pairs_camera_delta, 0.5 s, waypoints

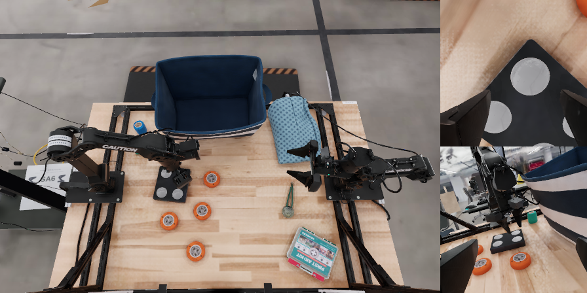R 237 52 892, -99 -14 7, 16 -77 62, 80. L -165 91 1026, 10 35 93, 56 75 -35, 55. Camera 1037, -1 -42 -91

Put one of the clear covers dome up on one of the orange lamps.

R: position x=+0 y=+0 z=+0 rotation rx=+0.1 ry=+0.0 rz=+0.0 | L: position x=+10 y=+10 z=+17 rotation rx=-0.3 ry=+0.0 rz=+0.0 grip=-1
